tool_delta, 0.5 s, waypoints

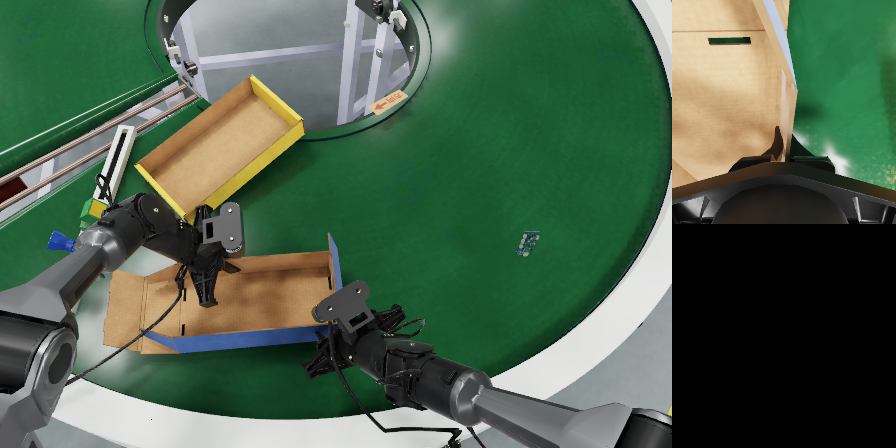R 43 794 254, -35 80 49, -83 -3 -55, 50. L -129 821 367, 46 88 10, -14 -4 99, 3. Camera 850, 5 88 48, 100 -5 0

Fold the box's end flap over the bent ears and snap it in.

R479517499486489481499 L496482509508499499497
